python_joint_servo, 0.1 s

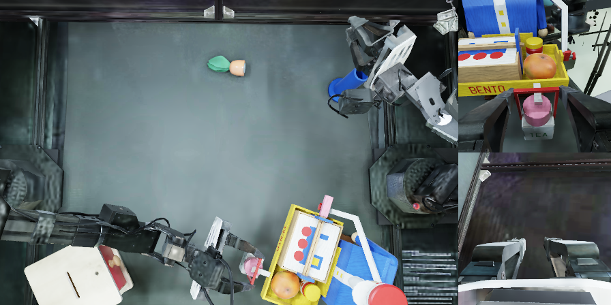R joints -42 -35 55 69 -15 -155, 281 -241 262, 80 53 -26, 21 15 97, 22. L joints -15 17 28 9 -33 -7, -165 -70 143, -34 -91 -23, -94 35 0, 51. Camera -7 3 835, 11 -4 -99, -1 -100 4
right.servo_j([-0.740, -0.604, 0.966, 1.210, -0.264, -2.705])
right.gripper.move(0.022)
left.servo_j([-0.257, 0.294, 0.497, 0.156, -0.581, -0.115])
left.gripper.move(0.051)

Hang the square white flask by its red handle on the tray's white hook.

left.servo_j([-0.258, 0.320, 0.462, 0.159, -0.555, -0.121])
left.gripper.move(0.040)
